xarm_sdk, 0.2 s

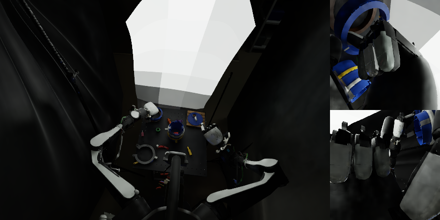R 462 -191 168, 48 53 -70, -31 -65 -70, 65, tips 36 117 70, 40 28 78, 22 74 4, 36 74 -10, 49 73 -28. L 560 184 61, -8 -16 -98, 90 -44 0, 9, tips 25 -88 81, 24 -51 82, 23 -73 23, 40 -70 12, 57 -68 2. Camera -108 38 1168, 56 4 -83, 11 -99 3
right.set_servo_cartesian([461.9, -190.5, 168.0, -135.1, -8.3, -33.8])
right.set_gripper_position(586)
right.move_thumb(36.1, 117.0, 70.2)
right.move_index(40.2, 27.7, 77.6)
right.move_middle(22.2, 74.1, 4.0)
right.move_ring(36.3, 73.5, -10.5)
right.move_little(48.7, 72.9, -27.9)
left.set_servo_cartesian([560.1, 184.1, 61.1, -180.0, 10.1, 64.2])
left.set_gripper_position(80)
left.move_thumb(25.1, -87.8, 80.7)
left.move_index(23.9, -50.8, 82.0)
left.move_middle(23.3, -72.7, 22.8)
left.move_ring(39.5, -70.1, 12.5)
left.move_little(56.7, -67.6, 2.0)

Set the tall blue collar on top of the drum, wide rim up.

right.set_servo_cartesian([461.9, -190.4, 168.1, -135.1, -8.2, -33.8])
right.set_gripper_position(635)
right.move_thumb(36.2, 116.9, 70.2)
right.move_index(40.3, 28.0, 77.5)
left.set_servo_cartesian([543.5, 160.1, 102.0, -187.5, 11.5, 67.5])
left.set_gripper_position(0)
